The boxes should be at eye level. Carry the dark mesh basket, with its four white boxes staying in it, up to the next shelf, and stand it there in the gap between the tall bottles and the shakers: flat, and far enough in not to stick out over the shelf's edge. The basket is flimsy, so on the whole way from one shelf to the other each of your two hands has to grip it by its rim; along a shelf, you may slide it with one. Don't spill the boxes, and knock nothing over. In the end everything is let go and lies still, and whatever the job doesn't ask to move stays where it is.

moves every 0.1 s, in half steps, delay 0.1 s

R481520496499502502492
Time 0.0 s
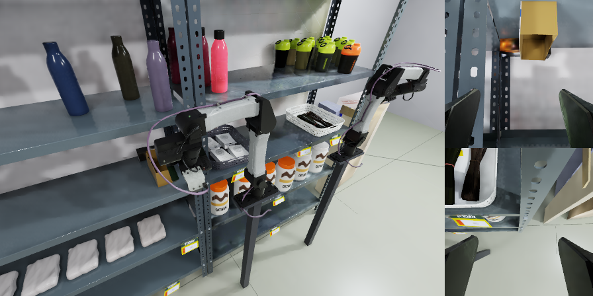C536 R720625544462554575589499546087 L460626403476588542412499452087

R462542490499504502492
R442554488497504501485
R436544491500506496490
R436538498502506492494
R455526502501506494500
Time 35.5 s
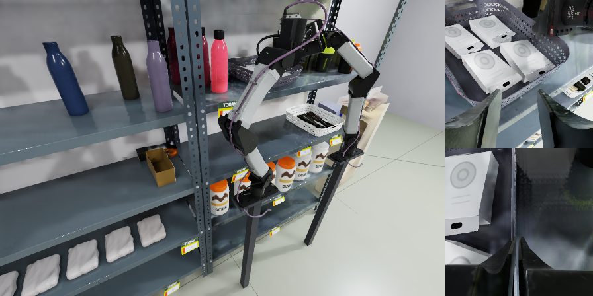C536 R576569533446539574584524549004 L557547468513501599599491487040

R529500521502518497497 L490530494492500526500
R529500521502518497498 L490530494492500526500
R527500520502518497498 L491530495492500526500
R527500520502518497498 L491530495492500526500
R526502522502518497498 L491530495492500526500
R525502521502516497498 L491530495492500526500
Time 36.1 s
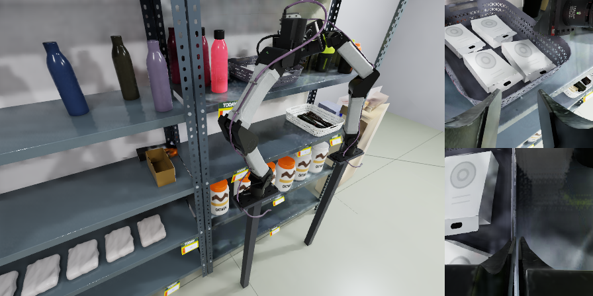C536 R577569533447539575584524548004 L556547468513501599599491488040

R525502521502516497498 L491530495492500526500
R525502521502516497498 L491530495492500526500
R525502521502516497498 L491530495492500526500
R525502521502516497498 L491530495491500525500
R525502521502516497498 L491528495492500523500
R522502517502516497498 L493524496492500518500
R519500515502512497498 L493520496494502515500
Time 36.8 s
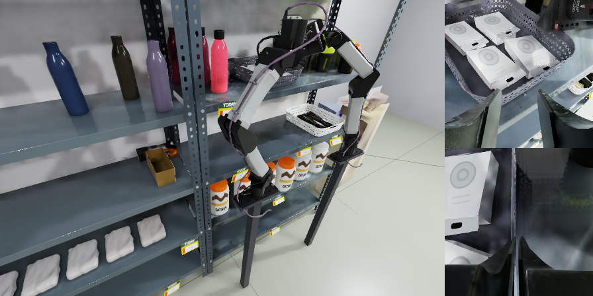C536 R578569534449539576586524545004 L556548467512503599599496488040

R514500512502508497498 L496518495495502513500
R507502508501506498498 L496516495495502513500
R504502509 L498516496495502513500
R504502509 L497516498495502513500
R504502509 L497518498495502513500
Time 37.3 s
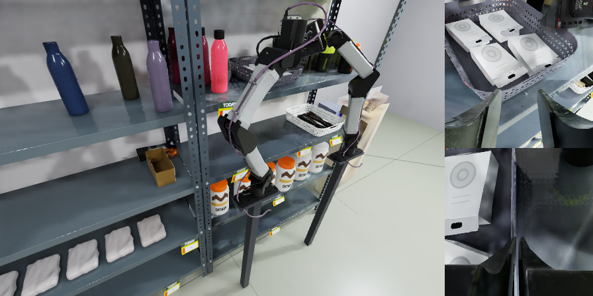C536 R579569534451539578587523543004 L556548467512503599599496488040

R504502509 L498518496494502510500
R504502509 L499518497494502510500
R503502506501502498537 L499516497494502510500
R501500503500500500537 L499516497494502510500
R506494494504496498527 L499516497494502510500
R512492486507492492500 L498516496494502510500
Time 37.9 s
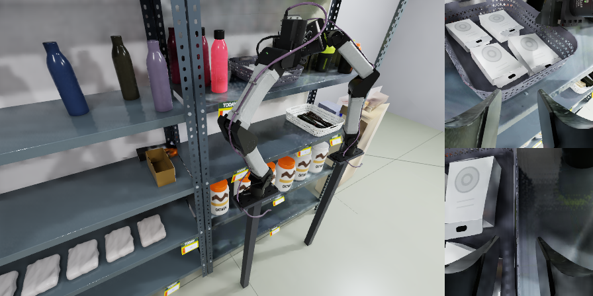C536 R579568534450537578586527542040 L556548467512503599599497488040

R522480478512486491500 L498516496494502510500
R530468469517480491500 L498516496494502510500
R536458458524476491500 L498516496494502510500
R538460455526474487500 L498516496494502510500
R534470453527472485500 L498512496495502509500
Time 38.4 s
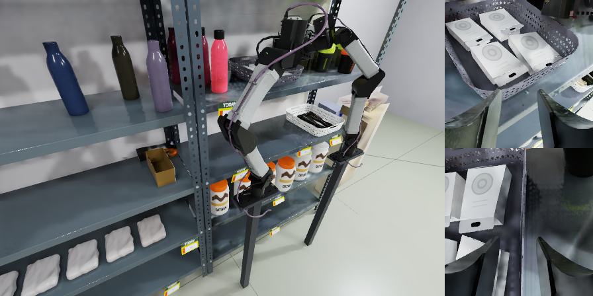C536 R583559529442529576581529550040 L555549467512505599599498488040

R528478456528474484500 L498506499499502506500
R527488453527474481500
R528486451527472481500
R533490447527474481500
R538494446527474481500
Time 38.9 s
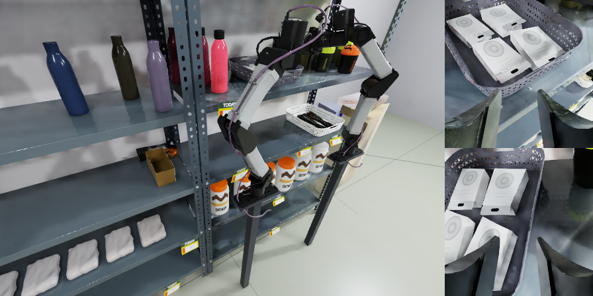C536 R588550520431518570573524565040 L555550467512506599599501488040

R540500442527474481500
R544504444527474481500
R544510447529474482500
R546514448528474484500
R546520452528476484500
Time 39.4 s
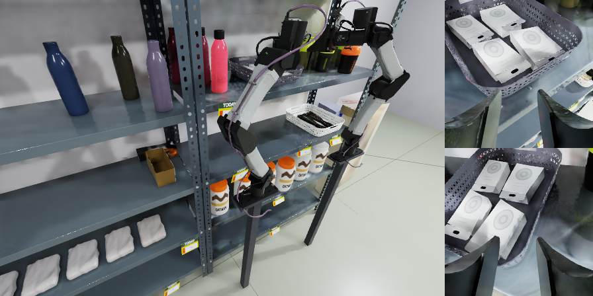C536 R598547507420511560560517578040 L555550467513506599599501487040

R540520458527478485500
R529522470523482483500
R520524477523484483500
R514528480523486481500
R512534479523486481500
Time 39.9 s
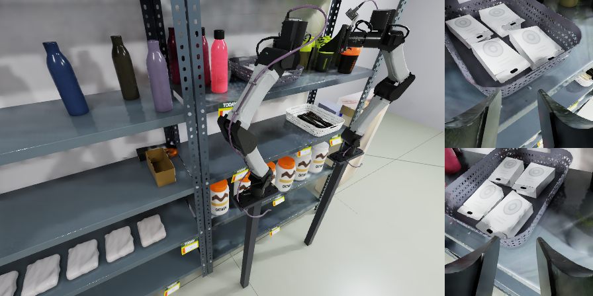C536 R605545500414505551551513585040 L555551467513506599599502487040

R511532481522488482500
R507532488520492481500
R506530490519492483500
R506530490519492483500
R508534486521490484500
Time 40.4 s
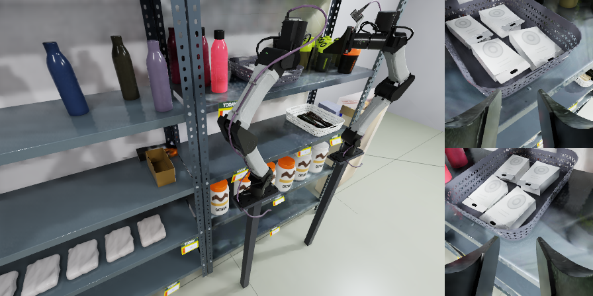C536 R608546498412504547547510588040 L555550467513506599599501487040

R510532487521490484500
R505530491519492483500
R499526495518494485500
R492528493517496482500
R492530493517496482500
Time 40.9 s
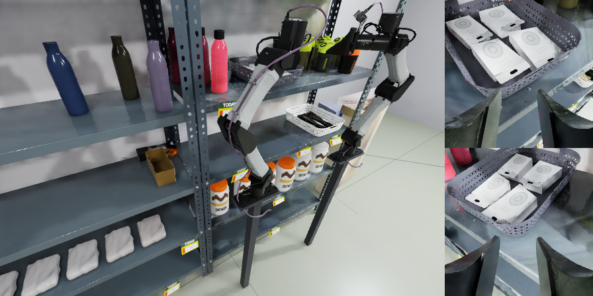C536 R610546497411502545545509589040 L555550467513506599599501487040

R492530493517496482500
R491530495517496482500
R491530495517496482500
R491530492517494482500
R490530494517494482500
R491530492517494482500
R491530492517494482500
R491530492516496484500
R491530492516494484500
R491530492515494481500
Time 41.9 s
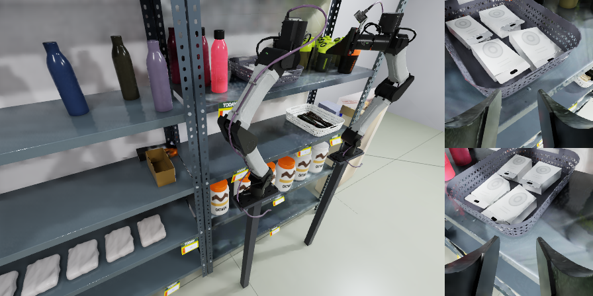C536 R610546497411502545545509589040 L555550467513506599599501487040

R491530495515494481500
R494530494515494481500
R496528495516494484500
R495528493516494484500
R492530493515494481500
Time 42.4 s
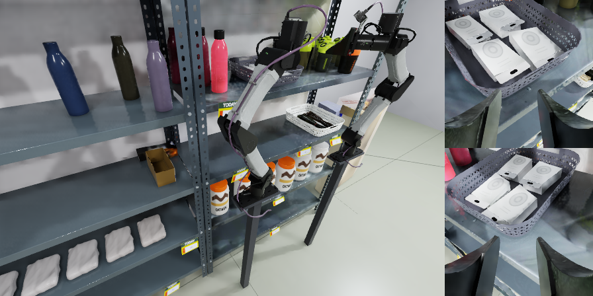C536 R610546497411502545545509589040 L555550467513506599599501487040

R493530496515494481500
R492530493515494481500
R494530494515494481500
R494530494514494483500
R496528495516494484500
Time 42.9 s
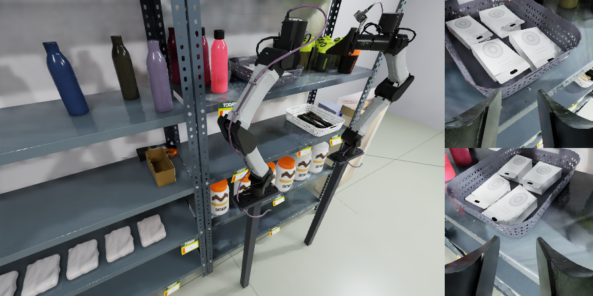C536 R610546497411502545545509589040 L555550467513506599599501487040

R494530494515494481500
R492530493515494481500
R492530493515494481500
R494530494515494481500
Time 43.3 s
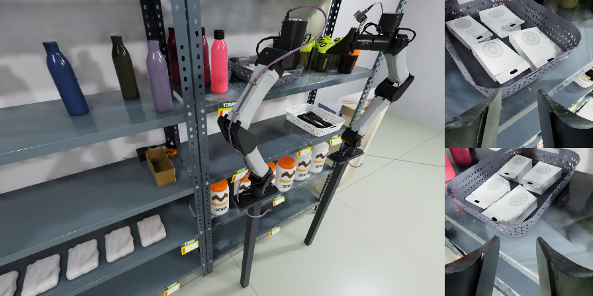C536 R610546497411502545545509589040 L555550467513506599599501487040

R496528495514494483500
R496528495516494484500
R495528493514494483500
R492530493515494481500
R492530493515494481500
R494530494515494481500
R496528495516494484500
done
